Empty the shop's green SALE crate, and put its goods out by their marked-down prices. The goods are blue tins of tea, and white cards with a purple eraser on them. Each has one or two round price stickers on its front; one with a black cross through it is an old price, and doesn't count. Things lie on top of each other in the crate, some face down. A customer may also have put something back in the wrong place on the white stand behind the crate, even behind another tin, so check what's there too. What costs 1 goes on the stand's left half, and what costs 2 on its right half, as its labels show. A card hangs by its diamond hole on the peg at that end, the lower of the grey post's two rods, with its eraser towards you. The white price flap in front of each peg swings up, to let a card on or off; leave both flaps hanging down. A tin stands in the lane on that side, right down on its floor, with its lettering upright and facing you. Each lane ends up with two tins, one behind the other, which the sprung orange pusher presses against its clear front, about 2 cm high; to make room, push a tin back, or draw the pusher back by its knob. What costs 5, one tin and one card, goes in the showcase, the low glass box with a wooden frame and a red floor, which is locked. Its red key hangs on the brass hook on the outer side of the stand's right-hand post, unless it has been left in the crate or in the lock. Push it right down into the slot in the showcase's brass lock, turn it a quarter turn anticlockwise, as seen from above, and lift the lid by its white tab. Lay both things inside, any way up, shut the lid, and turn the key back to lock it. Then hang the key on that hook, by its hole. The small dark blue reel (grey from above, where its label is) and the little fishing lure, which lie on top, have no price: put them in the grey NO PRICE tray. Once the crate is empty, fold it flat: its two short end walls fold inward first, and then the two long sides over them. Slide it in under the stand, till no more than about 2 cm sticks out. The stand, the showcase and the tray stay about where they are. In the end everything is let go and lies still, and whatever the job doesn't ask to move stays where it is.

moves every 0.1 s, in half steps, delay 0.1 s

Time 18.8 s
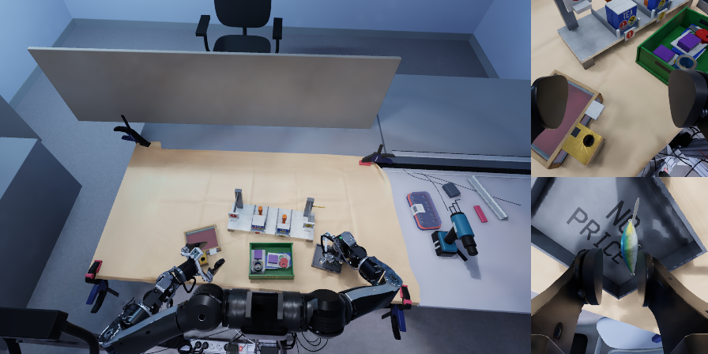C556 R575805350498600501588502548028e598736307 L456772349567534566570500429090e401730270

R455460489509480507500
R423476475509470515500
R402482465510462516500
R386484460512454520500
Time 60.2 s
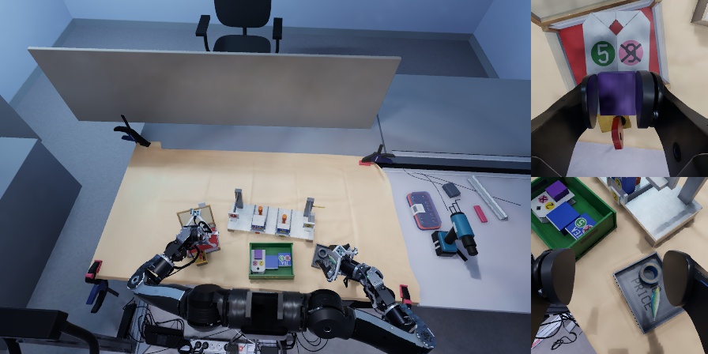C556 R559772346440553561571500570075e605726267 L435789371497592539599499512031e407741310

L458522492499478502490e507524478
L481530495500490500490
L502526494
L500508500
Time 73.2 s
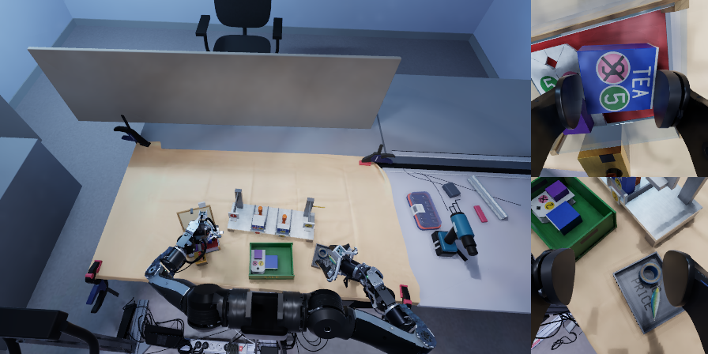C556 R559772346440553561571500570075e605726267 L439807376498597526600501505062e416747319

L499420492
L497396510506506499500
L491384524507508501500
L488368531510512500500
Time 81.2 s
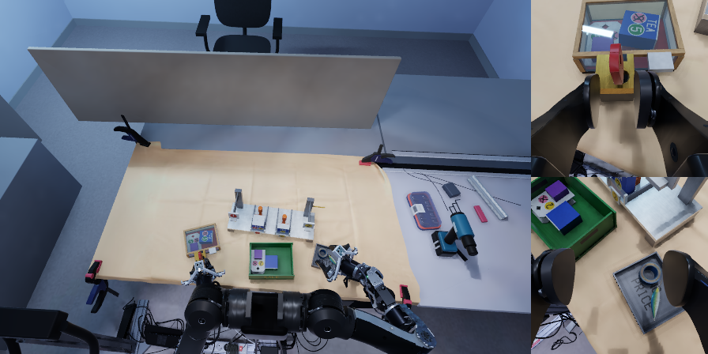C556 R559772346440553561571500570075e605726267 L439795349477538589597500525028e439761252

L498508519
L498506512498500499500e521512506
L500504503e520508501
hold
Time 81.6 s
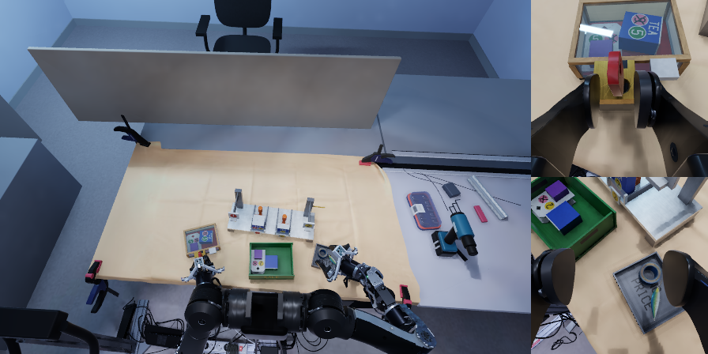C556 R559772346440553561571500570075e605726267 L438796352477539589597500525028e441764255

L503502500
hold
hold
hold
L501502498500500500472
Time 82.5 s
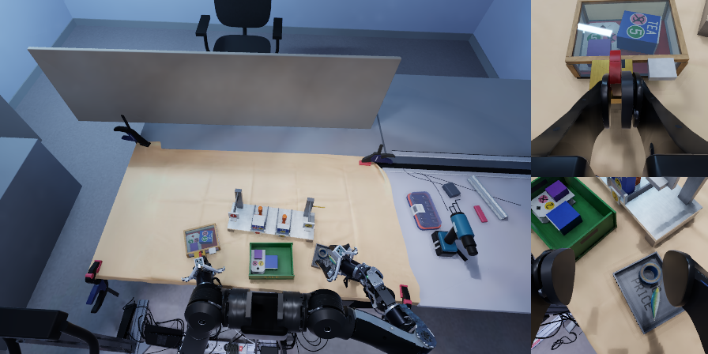C556 R559772346440553561571500570075e605726267 L439796352477539589597499525007e442764255

L498500499500498500494
L498500499499510502494
L497500498499522504494
L495502496499540504494
L494504495498552503494
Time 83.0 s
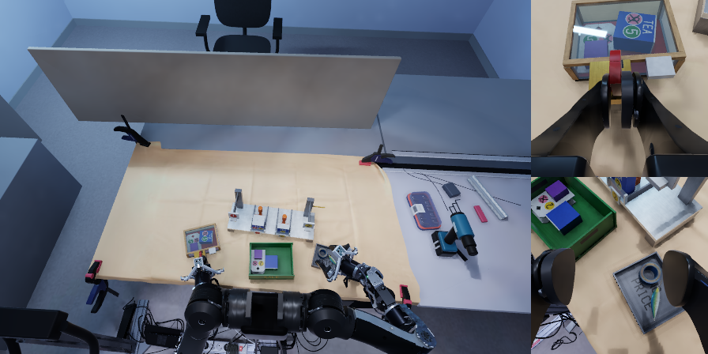C556 R559772346440553561571500570075e605726267 L439796352485539591599499516007e438762255

L495504496496558502494
L495504496498558503494
L496502499498558503494
L494500501498556503494
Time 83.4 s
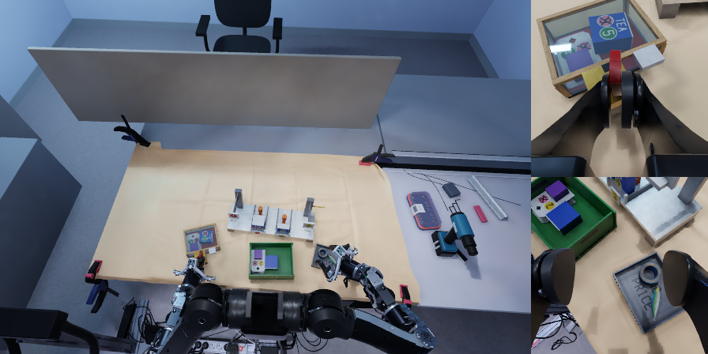C556 R559772346440553561571500570075e605726267 L439796352520538590598499478007e423753257

L495498503498558503494
L495500503498558503494
L496502502498556503494
L496504499498556503494
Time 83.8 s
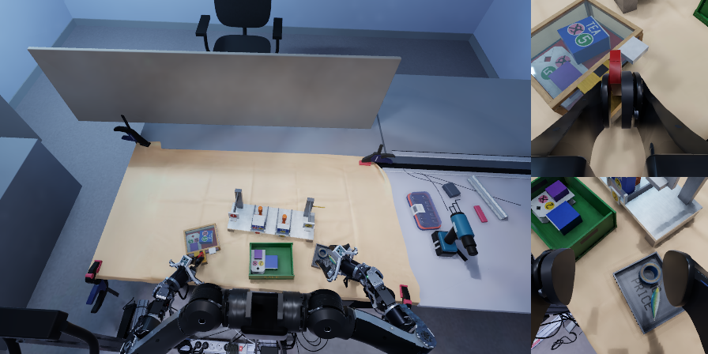C556 R559772346440553561571500570075e605726267 L438796352554538575582499442007e411746267

L496502502498556503494
L495502503498556503494
L493498505499548502494e478482582
L494498508499540502494e483482576
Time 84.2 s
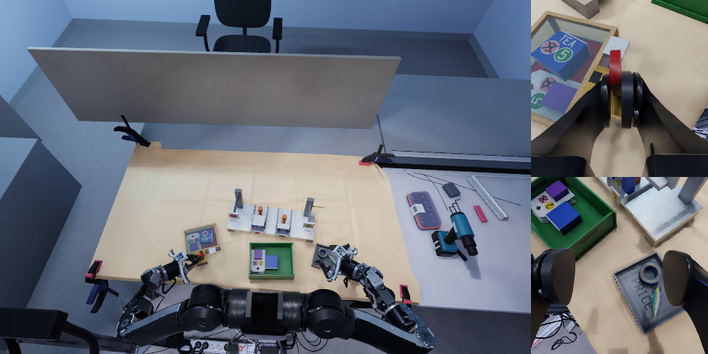C556 R559772346440553561571500570075e605726267 L438796352578537551555500416007e406744281

L493500505499536504494
L497500508499532504494
L499500507499530502494
L501502506498530503494
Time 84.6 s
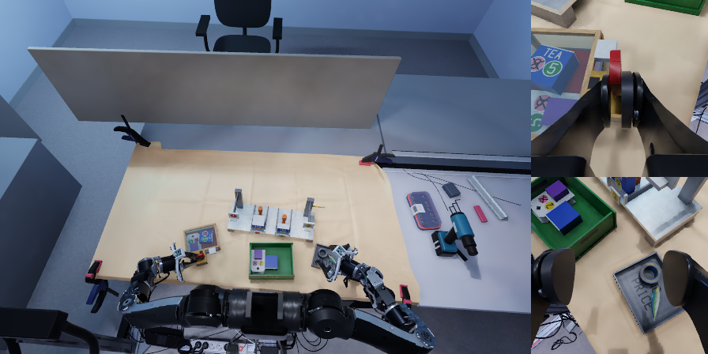C556 R559772346440553561571500570075e605726267 L438796352588537530532500405007e404742294

L498500506499524504494
L496498505500520503494
L496500502499512502494
hold
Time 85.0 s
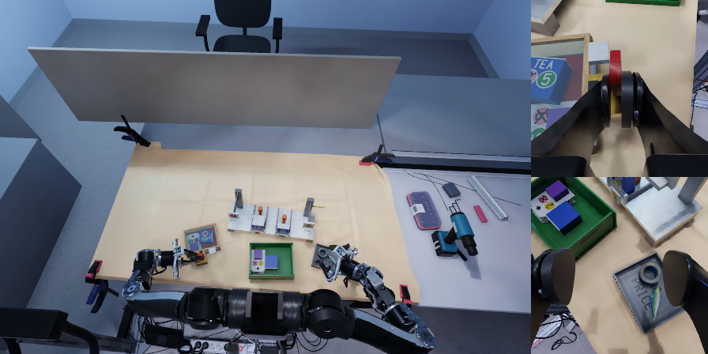C556 R559772346440553561571500570075e605726267 L438796352591539516516501401007e405741302

hold
hold
hold
R484500500499496502500 L497498500499494502494
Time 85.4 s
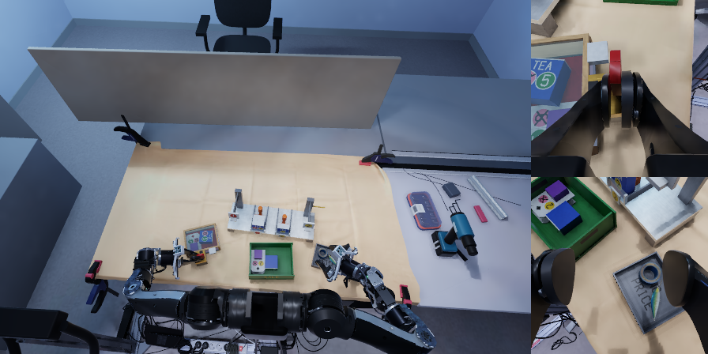C556 R559772346440553561571500570075e605726268 L438796352591539514515500401007e405741302

R470498502499494504500 L498492499500490500494
R433492508498486512500 L500484497500492500494
R399488511499480517500 L500472497500492500494
R371478517500476523500 L497456498
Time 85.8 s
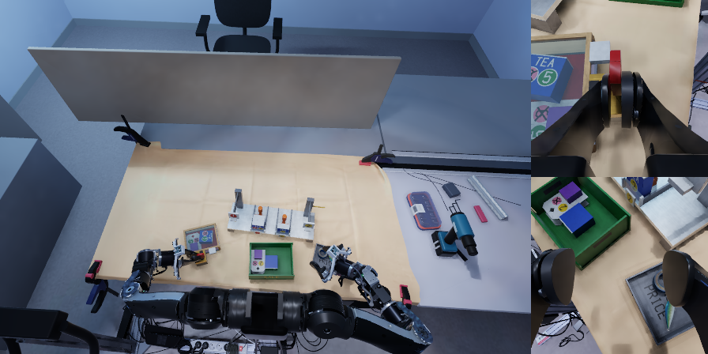C556 R551774345435553554567506574075e603730271 L438795352590540519521499402007e403739300

R359474520500474526500 L497442498501496498494
R363472521502474527500 L515452497513504500494
R373472519503478525500 L536462493524514502494
R409478515501484518500 L574472490542528502494
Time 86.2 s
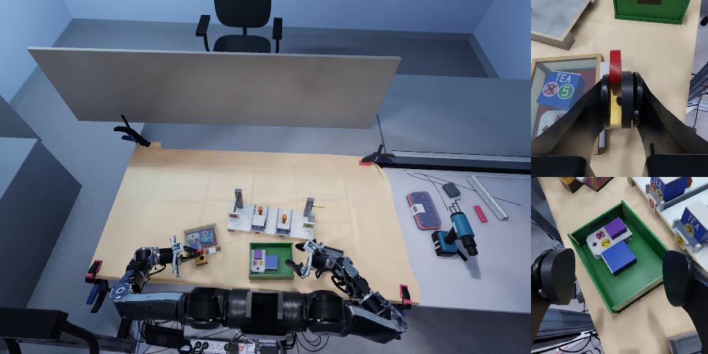C556 R526772347420544541552517584075e596747281 L440786353589539521520506402007e400732298

R438484510500488513500 L600472493557538502494
R473492509502496504500 L619470492564544500494e508514516
R489494504 L631468492567548500494e514526524
R498498503e507494508 L635464495571550501494
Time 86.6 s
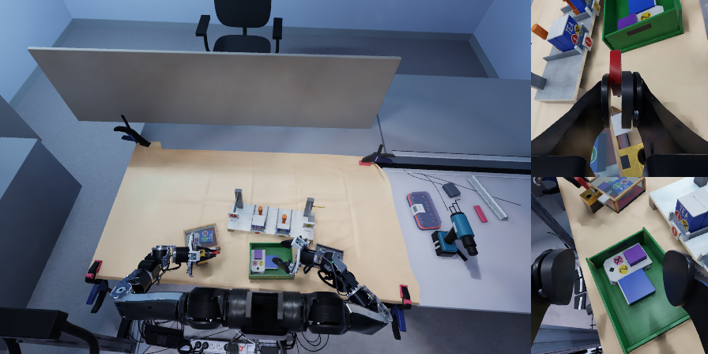C556 R515770348414538535545521587075e590754288 L459782352592537512494545411007e401733299

Re507492508 L635460498574550497494
L636462496572550499494
R500496503 L638462497572552499494
L631462497567548497494
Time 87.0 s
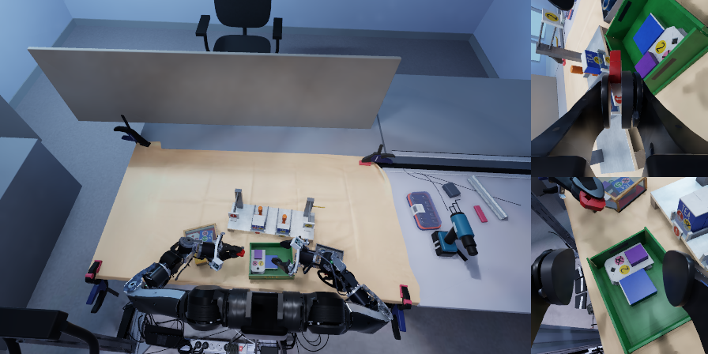C556 R515770348414538534544521587075e591753288 L483778351592539499465580452007e406741306

L622460498562544496494
L591468495544532496494
L562474496527522496494
L531484497514512496494
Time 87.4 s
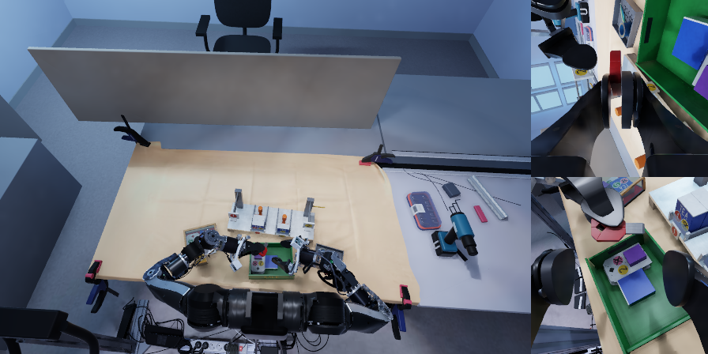C556 R515770348415538535545521587075e591753289 L503773351590542491457590493007e415748316

L514492496505506497494
L505496494
L504496495
L504496495
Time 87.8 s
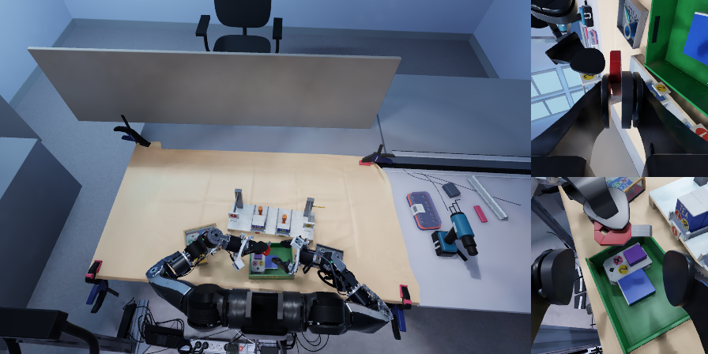C556 R515770348415538535545521587075e591753289 L505772351590542490458591498007e416749318

L504496495
L504498495
L502498497
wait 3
R493500505500498503500
R485500509502496504500
R470504515
R459508516502496501500
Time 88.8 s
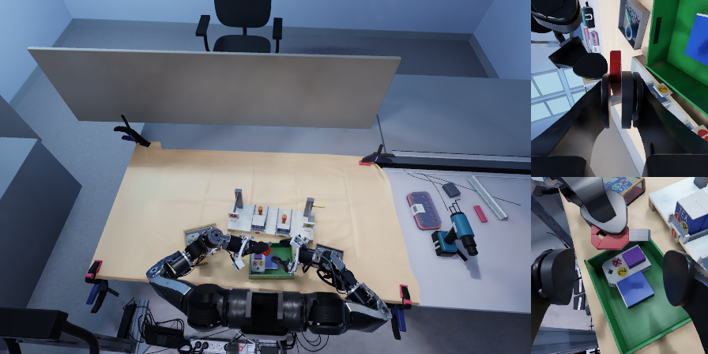C556 R513770350414537535544521587075e590754290 L505772351590542490458591498007e417749318

R458512515
R460514514
R471512510
R482508506
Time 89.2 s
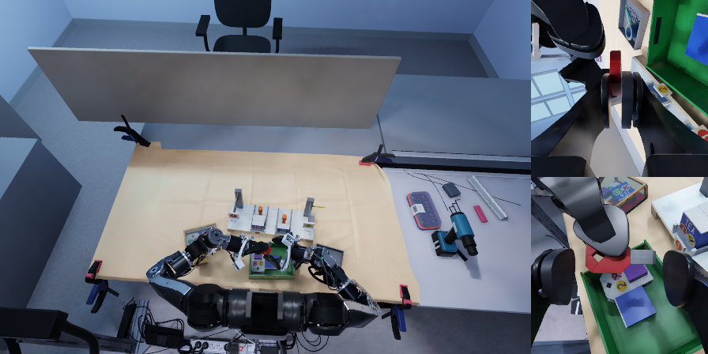C556 R506772352413536534543520588075e584759294 L505772351590541490458591498007e417749318

R492506504
R496504499
hold
hold
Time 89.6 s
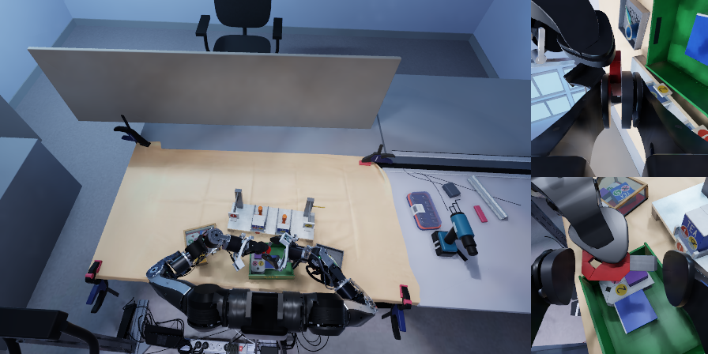C556 R505773353413536534543520588075e583760295 L505772351590541490458591498007e417749318

R498502499498500499477
R498502499498500499477
R498500499500500500487
R498500499500500500491
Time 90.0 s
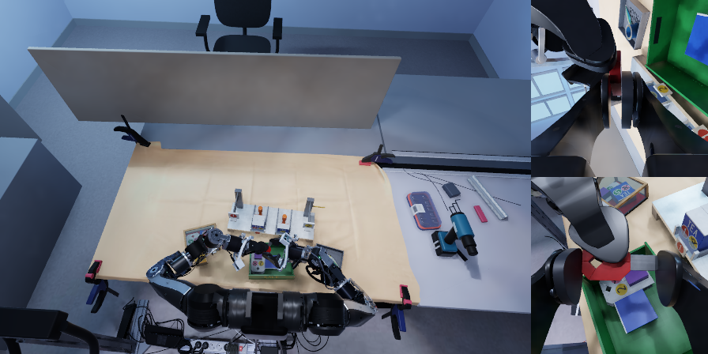C556 R505773353413537534543520588061e583760295 L505772351590542490458591499007e417749318

R497500500500500500491
R498500499500500500491
hold
hold
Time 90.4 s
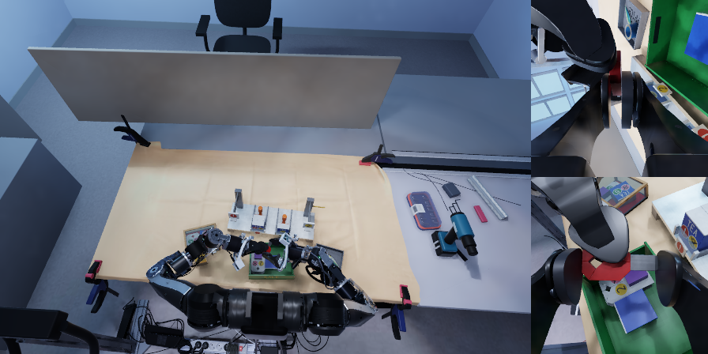C556 R505774353413537534543520588061e582760295 L505772351590542490458591499007e417749318

hold
hold
L498500499500500500516
L498500499500500500516
L500502500499498502511
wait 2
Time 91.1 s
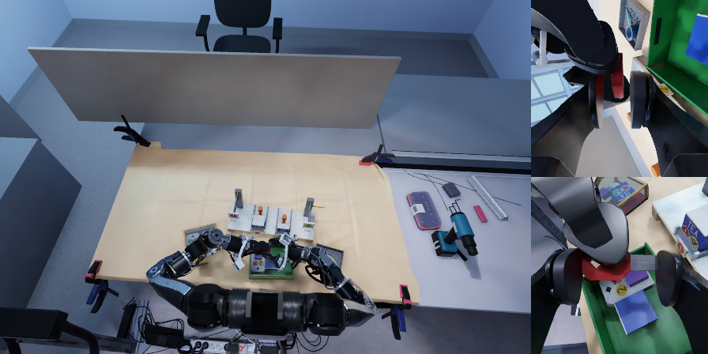C556 R505774353413537534543520588061e582760295 L505772351590542489458591499021e417749318

hold
hold
R504502501 L486494502
R504502501 L475488503
R510502500 L451482507500498500500
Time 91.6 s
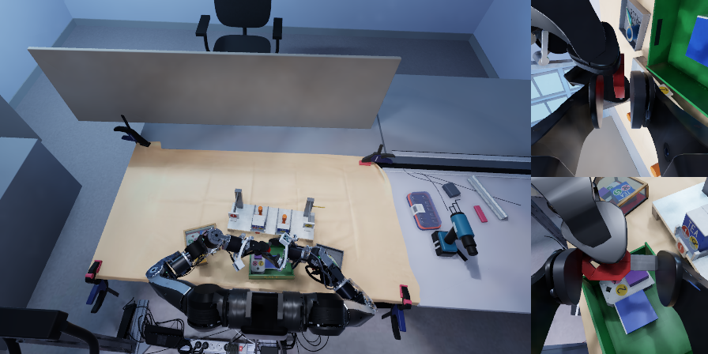C556 R505774353413537534543520588061e582760295 L504771350590541489458591498021e416748318

R516500500498502499490 L433474513498494499500
R523478506500510497490 L435484514486480499500
R528456512500516497490 L443496511471468498500
R544424525501528496490 L442508502455456495500
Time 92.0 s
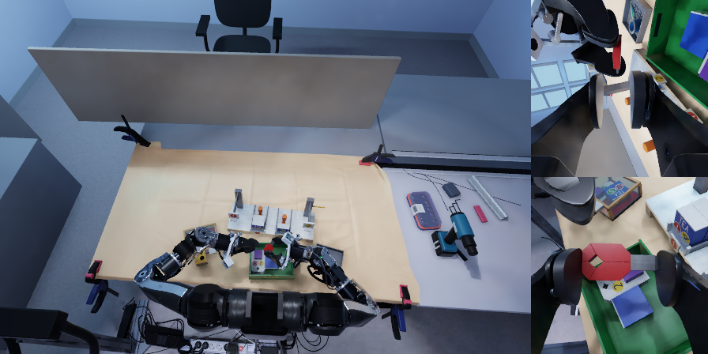C556 R508771354416538538548521585061e584758295 L494766352592538493462592488021e409743313

R561406539499538494490 L436514500447448493500
R586416556493552502490 L431518496443446495500
R604444568487566507490 L431520494441444494500
R615482571476570517490 L431518494441444494500
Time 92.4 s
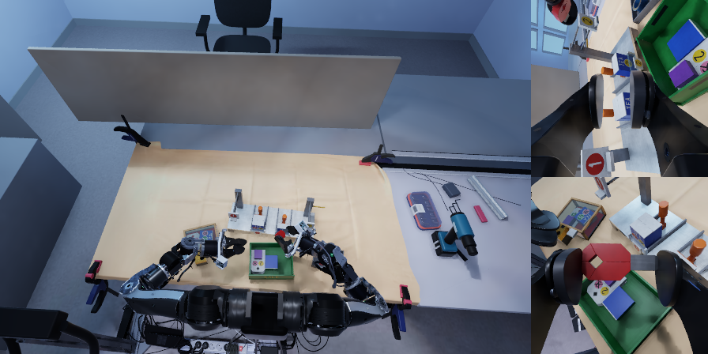C556 R522757363432541561573526563061e589754295 L483767353594531514482581444021e403737302

R613502570472566526490 L431520494440446495500
R613514570466560537490 L431516494441446494500
R606514566467552545490 L431516494441446494500
R600514564465544554490e461532523 L434516493445450495500
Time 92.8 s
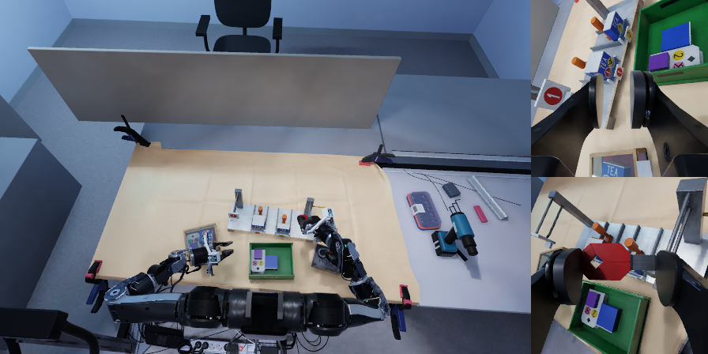C556 R544757377455545577584552518061e589754295 L471769353587534537517549415021e398725295

R594512562467540561490e453534537 L438514494451454497500
R587528564472536567490 L454512494463466498500
R585552563474530568490 L467510494473478502500
R570582550480520561490e451518548 L477506497482484501500
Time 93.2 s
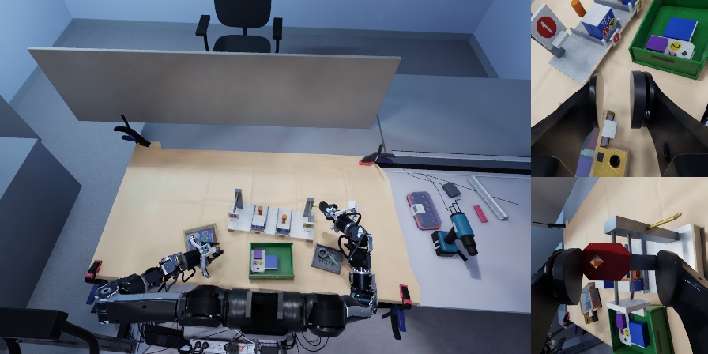C556 R563763388457546578554582481061e582758301 L461771353576543548544521413021e396715293

R553594542486514553490e449514554 L480504499487486500500
R528582532491508544490 L476506498483482499500
R516558525495506529490 L470508496476476498500
R496524517500502516490 L471506498477480500500
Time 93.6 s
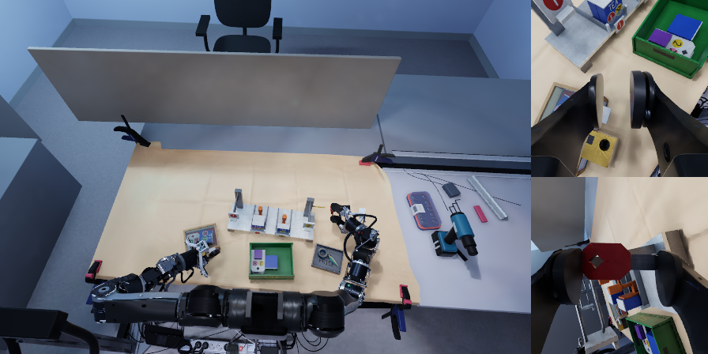C556 R574781395451540577524591467061e575760309 L457771352571548552555508417021e395711293

R479508514502500507490e467508522 L477504497482484501500
R480500509e469510516 L487502500492492501500
R485492509 L496502499
R496490505 L497502500
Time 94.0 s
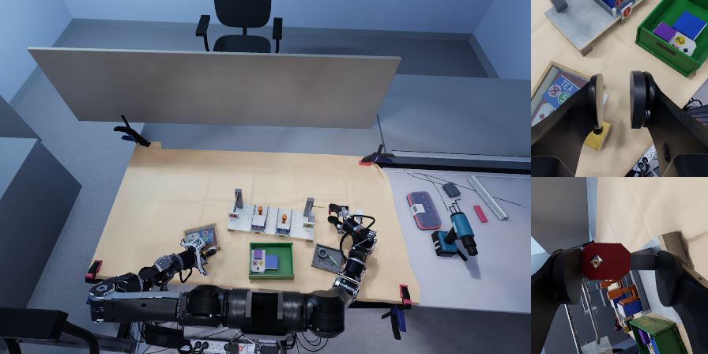C556 R572784397450539577519592466061e572761312 L454772352567552553563499422021e395708292

R500492503 L497502500
R500492503 L497502500
R500492503 L497502500
R500494503
hold
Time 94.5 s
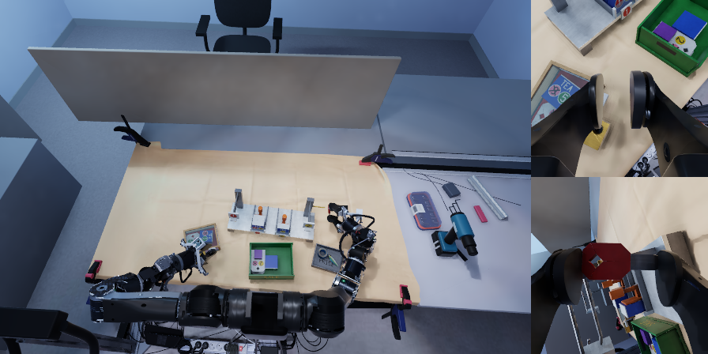C556 R571783397449537578518593467061e571761313 L454772352566553553563499422021e395708292

hold
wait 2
R493502502502502501490
R483504505504502501490
R479508504
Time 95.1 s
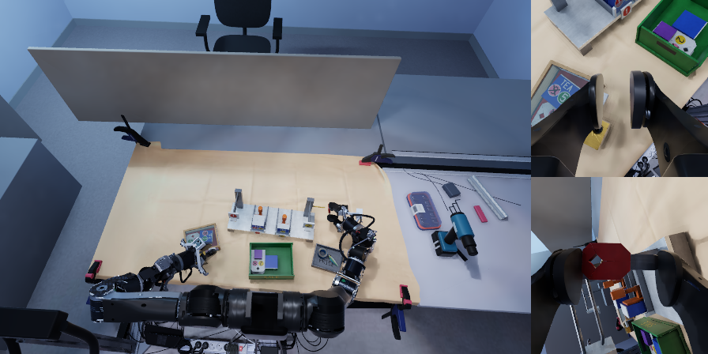C556 R571782398449536578518593469061e570761313 L454772352566553553563499422021e395708292

R479512501e466512511
R484514498e464510513
R480506502
R485500503
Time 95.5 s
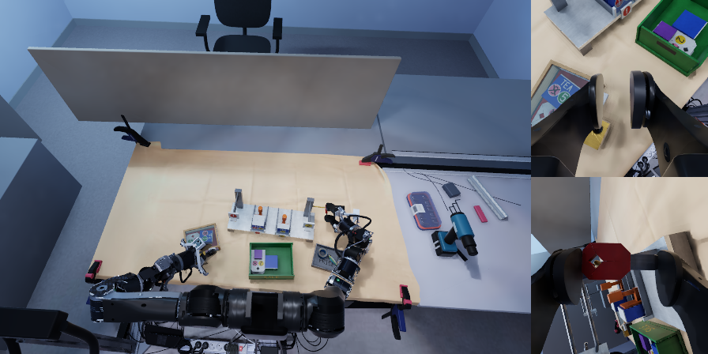C556 R568784398450536579519593469061e566763314 L454772352566553553563499422021e395707292

R492500504
hold
Re487500507
Re489500507
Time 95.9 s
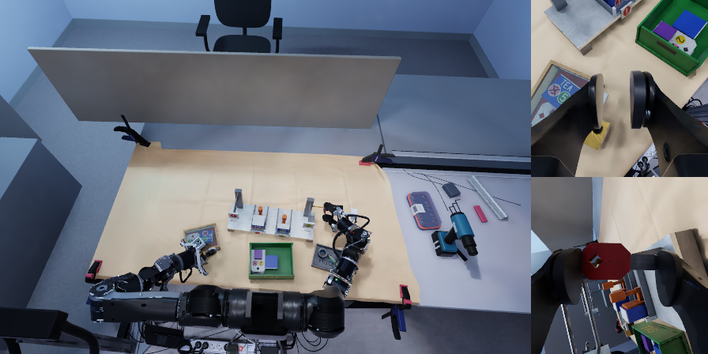C556 R567784398450536579518593469061e565763315 L454772352566553553563499422021e395707292

R496498502
hold
hold
hold
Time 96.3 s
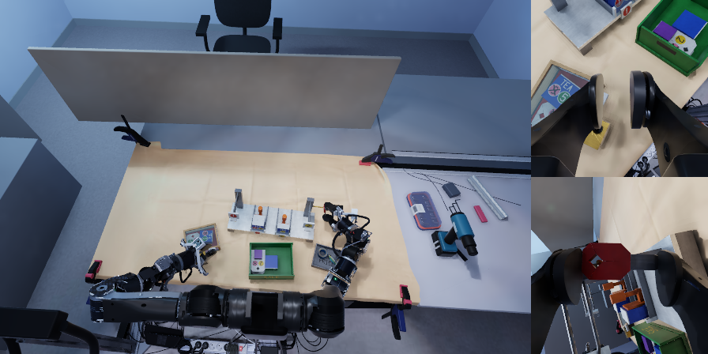C556 R567784398450535579518594470061e563763315 L454772352566553553563499422021e395707292

R493504499501500506490
R487504500501500511490
R483504502503500515490
R480504502502500517490
R480504502502498517490
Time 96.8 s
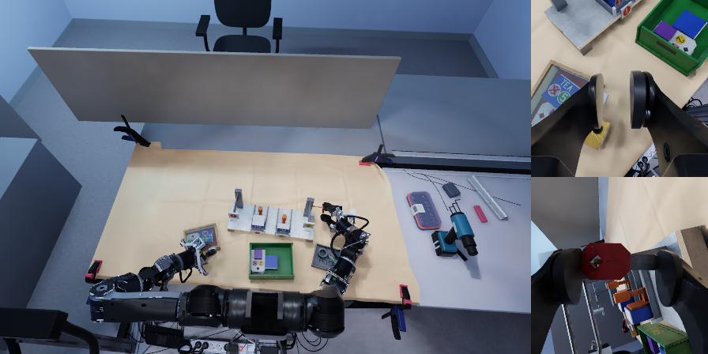C556 R564785399448531580511595471061e562763316 L454772352566553553563499422021e395707292

R479502504503498518490e478498515
R483502502503500515490e478498515
R482498503502500514490
R489498501501500508490
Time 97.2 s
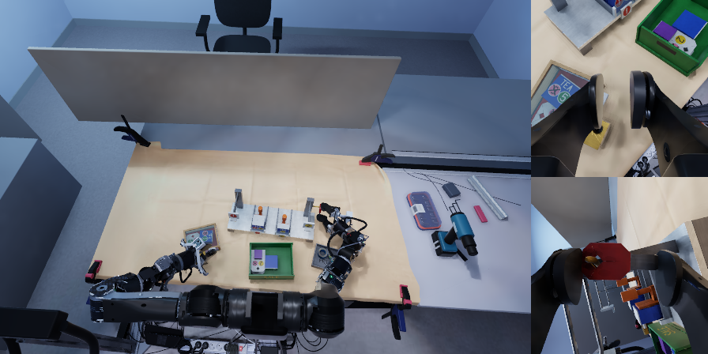C556 R561785399445524580501596472061e559763318 L454772352566553553563499422021e395707292

R496498502
hold
hold
hold
R500500500500500500522
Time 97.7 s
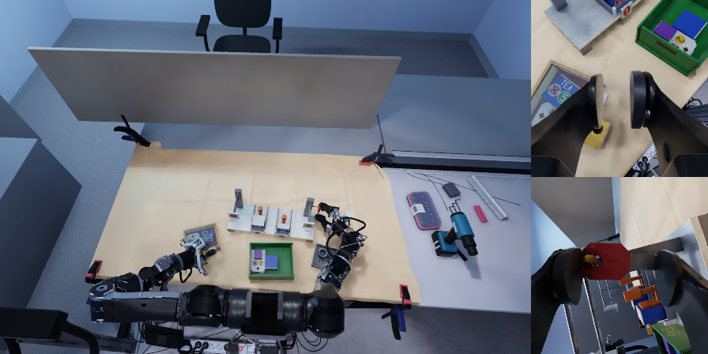C556 R560785399444522580499596473061e558763318 L454772352566553553563499422021e395707292

R500500500500500500521
R500500500500500500514
hold
hold
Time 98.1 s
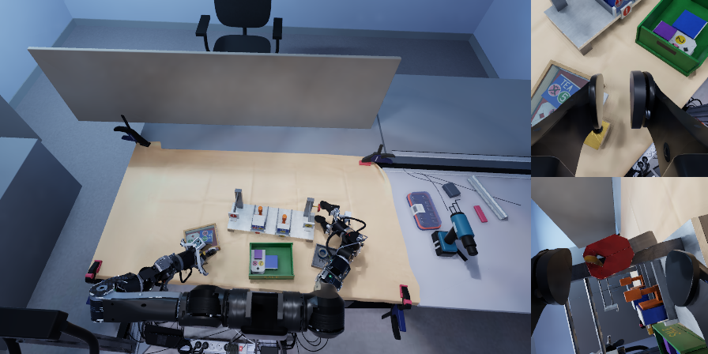C556 R560785399444522580499596473080e558763318 L454772352566553553563499422021e395707292

hold
hold
R507498488
R514494476
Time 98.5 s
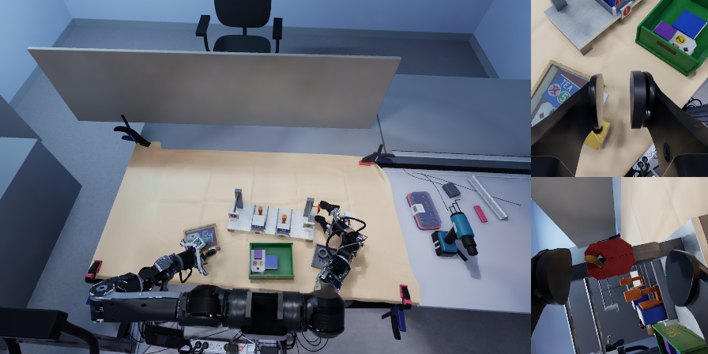C556 R560785399444522580499596473080e558764317 L454772352566553553563499422021e395707292

R525488456
R533492437500498497500
R514486432503488487500
R491478434505480478500
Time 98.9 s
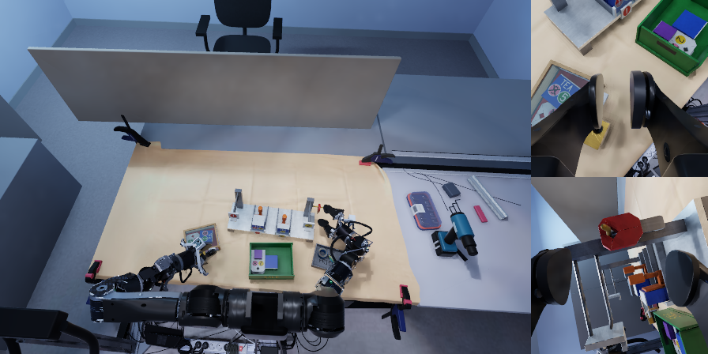C556 R563781391441520579500597475080e559766313 L454772352566553553563499422021e395707292

R465464431511470470500
R450460424513464464500
R443458421514460460500
R440460421515456458500e553500437
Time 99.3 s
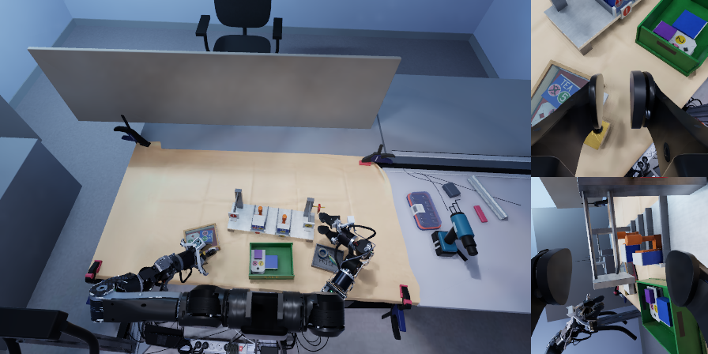C556 R556772378431526567524596487080e560769305 L454772352566553553563499422021e395707292

R443468427516456457500
R448480430515458456500
R442484438518454455500e561476475
R437490442521448455500e562470490
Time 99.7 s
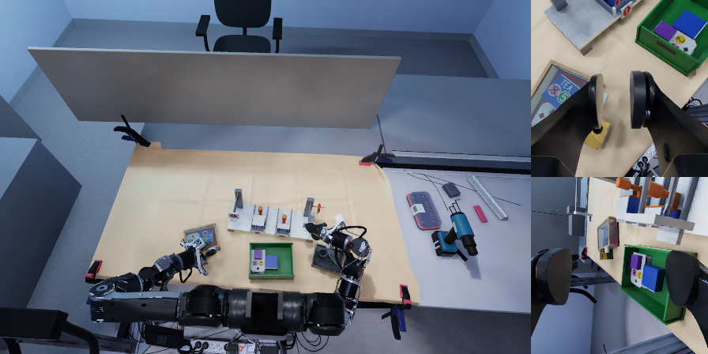C556 R543765365422540548550586511080e569767297 L454772352566553553563499422021e395707292

R434500448523444452500
R431504455527440450500
R427504463530438450500e537462550
R429510467530438450500e531456563
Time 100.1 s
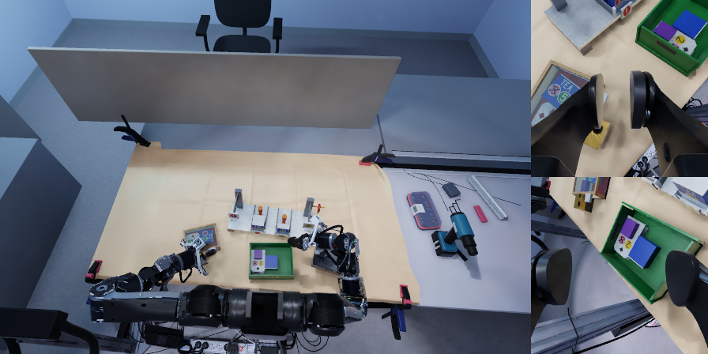C556 R530765355423559524563562547080e577762300 L454772352566553553563499422021e395707292

R431524478530438452500
R429532489529436454500
R423546503526434454500e468464598
R423558513526434454500e450466598
